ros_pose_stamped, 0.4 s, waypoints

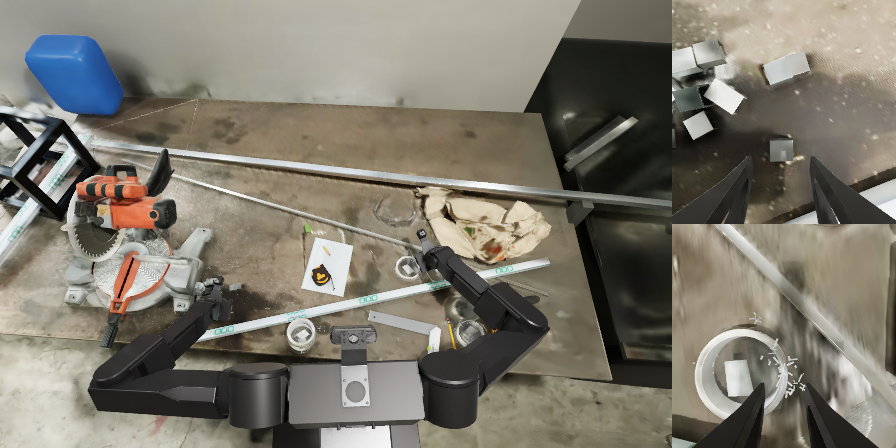R 501 -283 65, 40 18 -90, 40 -92 0, 31. L 352 414 49, 42 -9 -90, -19 -98 1, 44. Camera -134 36 1385, 52 -1 -86, -3 -100 -1
right_pose: {position: {x: 0.5006, y: -0.2826, z: 0.0650}, orientation: {x: -0.954, y: -0.198, z: -0.220, w: 0.046}}
right_gripper: {position: 0.0307}
left_pose: {position: {x: 0.3523, y: 0.4141, z: 0.0490}, orientation: {x: 0.971, y: -0.093, z: 0.218, w: 0.026}}
left_gripper: {position: 0.0438}

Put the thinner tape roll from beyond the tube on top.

right_pose: {position: {x: 0.5123, y: -0.2750, z: 0.0259}, orientation: {x: -0.953, y: -0.201, z: -0.221, w: 0.045}}
right_gripper: {position: 0.0313}
left_pose: {position: {x: 0.3523, y: 0.4140, z: 0.0490}, orientation: {x: 0.971, y: -0.093, z: 0.218, w: 0.027}}
